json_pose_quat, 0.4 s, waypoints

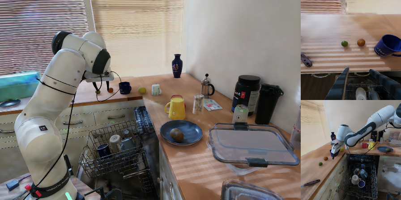R 634 401 93, 32 28 -91, 66 -76 0, 66. Camera -174 -577 517, 76 50 -40, 53 -84 -4
{"arm": {"position": [0.634, 0.401, 0.093], "rotation": [0.077, -0.915, -0.341, -0.202], "gripper": 0.066}}

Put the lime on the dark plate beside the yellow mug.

{"arm": {"position": [0.682, 0.535, 0.074], "rotation": [0.087, -0.912, -0.319, -0.240], "gripper": 0.067}}
